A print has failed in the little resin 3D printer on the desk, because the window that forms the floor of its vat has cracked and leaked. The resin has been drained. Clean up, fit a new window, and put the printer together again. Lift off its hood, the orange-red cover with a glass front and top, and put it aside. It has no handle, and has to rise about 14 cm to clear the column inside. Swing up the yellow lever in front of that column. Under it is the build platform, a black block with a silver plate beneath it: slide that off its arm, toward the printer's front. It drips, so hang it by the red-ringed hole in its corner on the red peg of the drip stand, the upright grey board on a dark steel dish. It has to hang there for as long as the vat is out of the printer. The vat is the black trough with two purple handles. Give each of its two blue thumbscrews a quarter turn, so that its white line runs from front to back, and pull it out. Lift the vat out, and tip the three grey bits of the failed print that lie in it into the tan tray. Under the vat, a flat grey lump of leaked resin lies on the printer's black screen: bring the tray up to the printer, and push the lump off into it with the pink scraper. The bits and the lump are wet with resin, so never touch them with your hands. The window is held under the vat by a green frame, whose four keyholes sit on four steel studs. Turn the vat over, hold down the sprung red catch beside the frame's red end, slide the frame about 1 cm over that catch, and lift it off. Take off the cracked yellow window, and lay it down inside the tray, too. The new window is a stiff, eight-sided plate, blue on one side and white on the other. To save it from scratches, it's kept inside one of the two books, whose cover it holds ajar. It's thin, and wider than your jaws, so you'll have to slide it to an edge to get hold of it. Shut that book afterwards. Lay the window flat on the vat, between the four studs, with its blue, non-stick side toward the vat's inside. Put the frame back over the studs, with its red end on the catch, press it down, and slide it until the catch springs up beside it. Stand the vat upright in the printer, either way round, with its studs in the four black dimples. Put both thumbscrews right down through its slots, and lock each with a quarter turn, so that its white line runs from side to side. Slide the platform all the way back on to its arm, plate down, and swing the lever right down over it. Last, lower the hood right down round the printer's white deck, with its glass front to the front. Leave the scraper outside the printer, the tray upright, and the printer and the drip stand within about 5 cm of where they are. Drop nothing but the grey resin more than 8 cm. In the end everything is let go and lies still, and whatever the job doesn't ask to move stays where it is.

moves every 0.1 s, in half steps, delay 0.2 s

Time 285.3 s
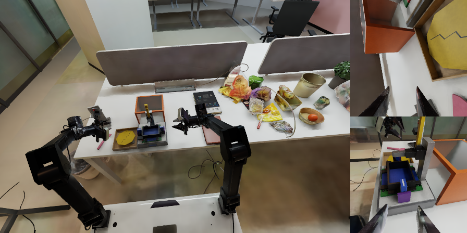C550 R492674377406534510510500599036 L390680383554550567476586455035

L434500528521496519500
L426498529523496522500
L426496529525496522500
L432494532525498520500
L434494530525498518500
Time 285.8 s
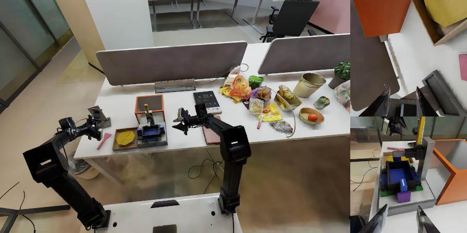C550 R492674377406534510510500599036 L376680388546546576465588468035

L455494521517498513500
L463492518513500511500
L465492518513500511500
L461496515513498511500
L467496514511498509500
